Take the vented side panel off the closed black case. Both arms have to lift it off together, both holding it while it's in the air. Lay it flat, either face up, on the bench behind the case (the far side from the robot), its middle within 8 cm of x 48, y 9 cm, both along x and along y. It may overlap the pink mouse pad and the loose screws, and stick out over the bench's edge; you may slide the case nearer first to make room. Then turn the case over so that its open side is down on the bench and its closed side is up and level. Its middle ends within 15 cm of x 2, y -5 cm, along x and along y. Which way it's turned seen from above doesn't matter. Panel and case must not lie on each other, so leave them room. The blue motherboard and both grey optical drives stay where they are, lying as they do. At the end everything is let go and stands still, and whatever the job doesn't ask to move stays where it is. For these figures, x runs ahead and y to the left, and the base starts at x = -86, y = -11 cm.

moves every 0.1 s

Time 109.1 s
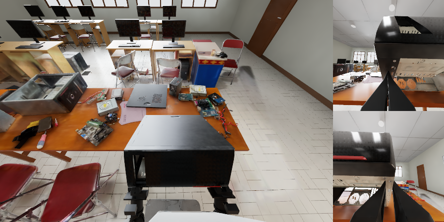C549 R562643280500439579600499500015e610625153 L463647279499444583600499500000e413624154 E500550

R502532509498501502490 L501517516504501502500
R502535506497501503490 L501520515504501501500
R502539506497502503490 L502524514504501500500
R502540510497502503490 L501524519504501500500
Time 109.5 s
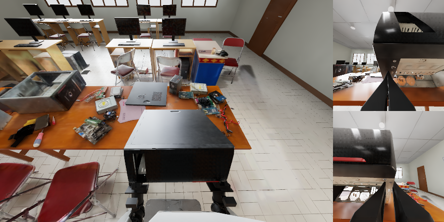C549 R562642285499437577600499500015e611628159 L463647284500441581600500500000e413627159 E500550

R502539515498502503490 L501523524505500500500
R502538519499501503490 L501520527506500501500
R502536520499501503490 L501519528506500501500
R502535520499501503490e499540516 L501519527506501500500
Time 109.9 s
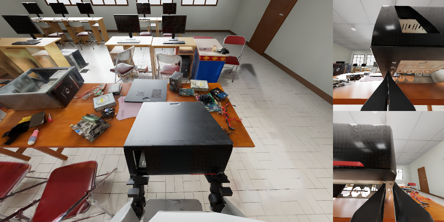C549 R562641294499433575600499500015e611633167 L463646293500438579600500500000e413631167 E500550

R504535519499502503490e498539514 L502518527506501500500
R503536519499502503490e497540515 L501518528506501501500
R502535520499502503490 L502519527506501501500
R503535521499502503490 L501518528506500501500
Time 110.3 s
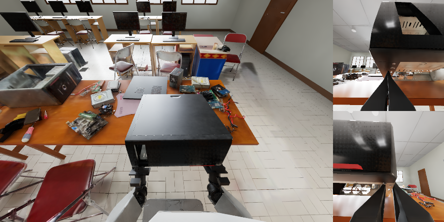C549 R562639303498430571600498500015e611636175 L463644302500435576600500500000e413635176 E500550

R504535521499502503490 L501517528506500500500
R503535521499502503490 L501517528506501500500
R503535521499502503490 L502517528506501500500
R503535521499501504490 L502517527506501500500
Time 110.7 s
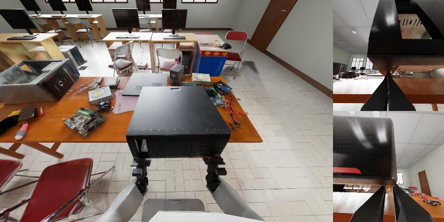C549 R562637312498427569600498500015e610639184 L463642312500432573600500500000e413638185 E500550

R503535519498501504490 L501517524506501500500
R503526511498501503490 L502509516505501500500
R505524508498502503490 L502506513505501500500
R504525508497502503490 L502505513505501500500
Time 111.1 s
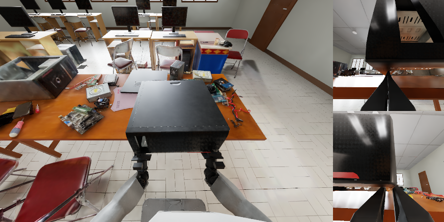C549 R561634318498425567600498500015e611641191 L463640318499430572600499500000e413639191 E500550

R504526509497502503490 L502505514505501500500
R504524508497502503490e497520502 L502503513504501501500
R504521504496502503490 L502501509503501500500
R505521501496502504490 L502500506503501500500
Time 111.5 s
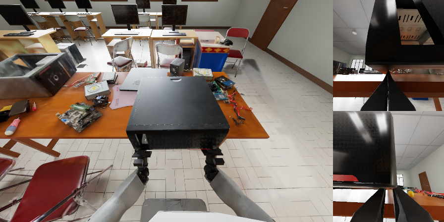C549 R562633321498425566600498500015e610642194 L463639322500429571600500500000e413640195 E500550

R504520499496501503490 L502498504503501500500
R504519500496501503490 L502499504503501500500
R505519500496502503490 L502501504
R504520500495502503490e498511494 L502501505
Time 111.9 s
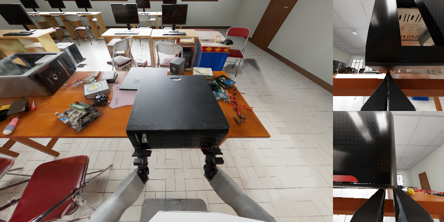C549 R562633322498424565600497500015e611642195 L463639322500429570600499500000e413640196 E500550

R504518498495501504490 L501499503
R505518497494502504490 L501497503
R504516497495502503490 L501496503
R503515497495502504490 L501496503
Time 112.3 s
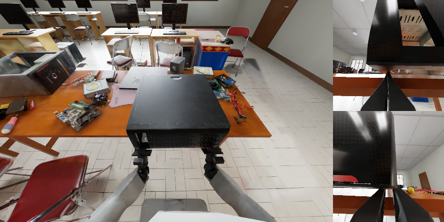C549 R562632323498424565600498500015e611642195 L464637322500428569600499499000e413640196 E500550

R503514497494502504490 L501496503
R504514497495502503490 L502496503
R504515497495502503490 L501497502
R504514497494502503490 L501497502
R504514497495502503490 L501497502
R504514497495502503490 L501497502
R503514497495502504490 L501497503
R504514497495502503490 L500497502
R504514497495502503490 L500498502
R504514497495502503490 L500497502
R503514497495502503490 L500497502
R503514497495502503490 L500498502
R503513497495501503490 L500498502
R503513498495501502490 L500498502
R503512498495501503490 L500498502
R502512497496502503490 L500499501
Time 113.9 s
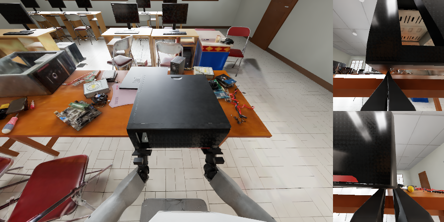C549 R562632323499424565600499500015e611642195 L464637323500428569600499499000e413640196 E500550

R503512498496502502490 L499499501
R502511498496501502490
R503511498496501502490
R502511498496501502490
R502511497496501502490
R502511498496502502490
R502511498496502502490
R502511498495501502490
R503512498495501502490
R503514498495502502490 L500502501
R503517497495502502490 L500505501
R502519497495502502490 L499508501
R502521497494501502490 L499510501499500500500
R502523497494502502490e503497498 L499513501e502500499
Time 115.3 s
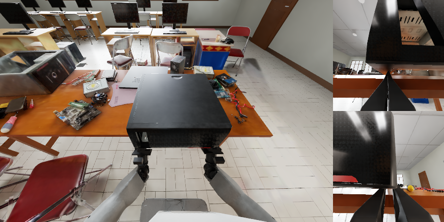C549 R562631322500424565600500500015e611641195 L464635323500427568600499498000e412640196 E500550

R502524497493502502490e499503494 L500514500e501504499
R503522498494502501490e497502492 L500514500e502502499
R502522498493502501490 L499513501497499501500
R502521497494502501490 L499513501497499501500
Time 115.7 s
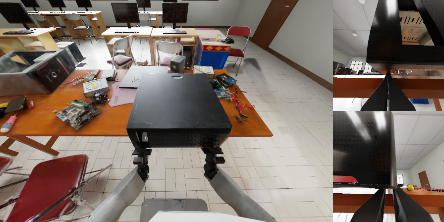C549 R562631322500424565600500500015e611642195 L464635322500426568600499498000e412640197 E500550

R502521497494502501490 L499513501497499501500
R502521498494502501490 L499513501497499501500
R503521498494502501490 L498513501497499501500
R502521497494502501490 L499513501497499501500
R502521497494502501490 L499513501497499501500
R503521498494502501490 L499513501497499501500
R503521498494502501490 L498513501497499501500
R503521497494502501490 L498513501497499501500
R502521497494502501490 L498513501497499501500
R502521497494502501490 L499512501497499501500
R500500500500500500490 L500500500500500500500
hold
R499503500 L500502500
R500504499 L500502500
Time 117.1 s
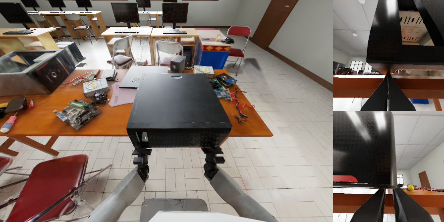C549 R562631323499424565600500501015e612641196 L464635322500426568600499498000e412640197 E500550

R500504499 L500502500
R499504499e493502494 L500502500
R499504499e493502494 L500502500
R500504499e493502494 L500502500
R500504495 L500502496498500500500
R500504491497501500490 L500502492
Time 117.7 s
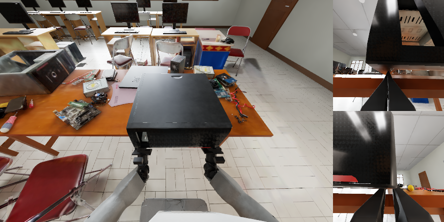C549 R562631322499424565600500501015e612641196 L464635322500427569600499499000e413640196 E500550

R499505490496500500490e489502479 L501504491498500500500e512504480
R499509491496500500490e488503479 L501505491e514505481
R499513491496501502490 L499507490498499496500
R499513492496501502490 L500507491498501497500
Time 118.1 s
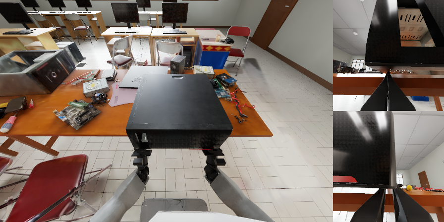C549 R562631320499425566600499500015e610641192 L464635321499429570600499500000e415641192 E500550

R500513495496500501490 L501510492e499499494
R499514495496500501490 L500512493e496499499
R499516495496500502490 L500514493
R499517495496500502490 L500515493
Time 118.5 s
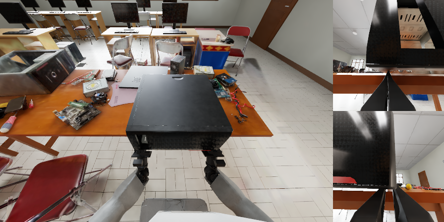C549 R562633319499425566600499500015e611641192 L464636320500429570600500499000e413640193 E500550

R501514497497500501522 L500512495
R500510498497500501522 L501509495
R500508498498500501518 L501507495
R497506497 L502505495
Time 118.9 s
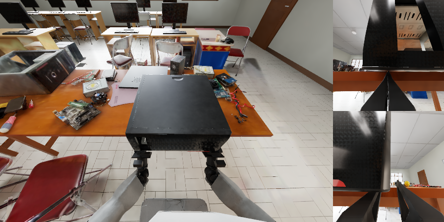C549 R563634319500426567600499499034e613640193 L464638320501429571600500499000e412639193 E500550

R497506496 L502505495
R497506496 L501505496
R496506496 L501505496
R496510496 L500507496
R497514494 L500510495
R497518493497499501500 L500512494
R497522493496499501500e499506493 L501514494499500499500e502507494
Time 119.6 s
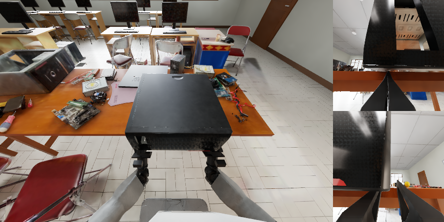C549 R563632319500425566600499500034e613640193 L464637319501428570600500498000e412639193 E500550

R497525493495500501500 L500516494
R499527493495501501500 L500515494497500500500
R500531490494501501500 L500517492497500500530
R500535488494500501500 L499521490497500500530e506514484
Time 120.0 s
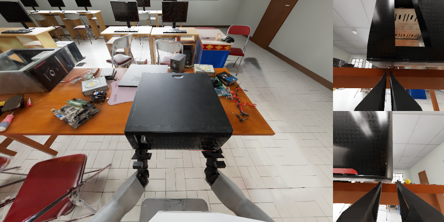C549 R562634318499425566600499500035e612640191 L464637318501429571600499498017e412639191 E500550

R500535487494500501500 L499523489497500500522
R500535487494500501500 L498525488497499499500
R500532480493501501523 L503522481496500499529
R500529475493501501523 L502518477496500500529e510503470
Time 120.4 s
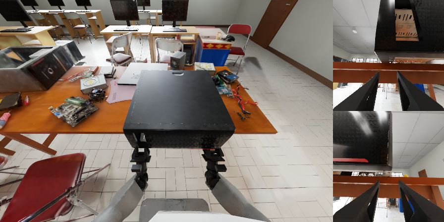C549 R562635313499426568600499501050e613639187 L464638313501431572600499498049e413638186 E500550

R500527474492501501513 L501517476495500501516e510499469
R500522482493500502500 L499514483496499499500
R500519486494501502500 L503511485497500499500
R501518486495501501500 L500509488
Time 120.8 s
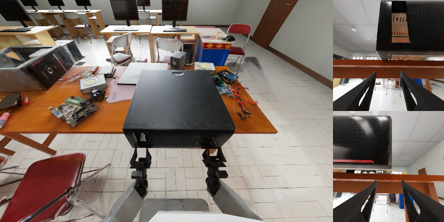C549 R562637308499428570600499501058e613638182 L464640308501433574600500498057e415637179 E500550

R501519485494501501500 L499508489
R499521485494500502500 L500510488497500500500
R499519486494500502500 L500509489497501500500
R499518487495501501500 L501509488497500500500
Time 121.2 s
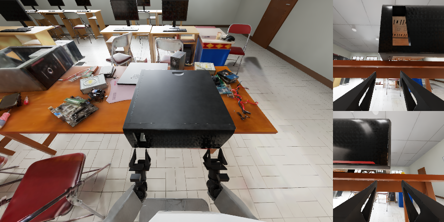C549 R562638305499429571600499501058e612637178 L464640305501433574600499499057e414636177 E500550

R500519487495501501500 L501510489e503498488
R500519488495501502500 L500509490
R500517491495500502500 L500509493
R500516493496500502500 L500507496
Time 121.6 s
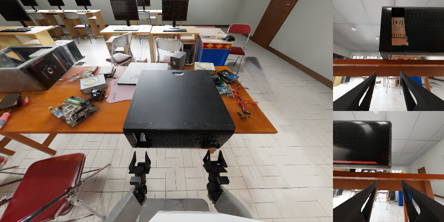C549 R562639303499430571600499501058e612636176 L464641302501434575600500499057e414635175 E500550

R501516495496501501500 L500506497
R501516495496501502500 L500506498
R501516494496500502500 L500506498
R501516495496500502500 L500506498
R501518495495501501500e499497495 L499508497e501498497
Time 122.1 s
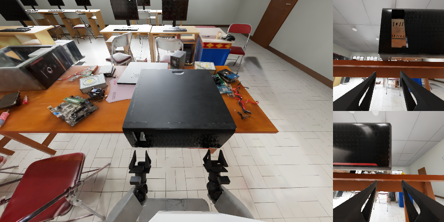C549 R561637303499429570600499501058e612636176 L464639302500434575600499499057e414635175 E500550

R501518495494501501500e498494494 L499509497e503495497
R501516495495501501500 L499507497
R501515495495501501500 L499505497
R501515495495501502500 L500505497
R501515495495501501500 L500505497
R501515495495501501500 L500505497
R501515495495501501500 L500505497
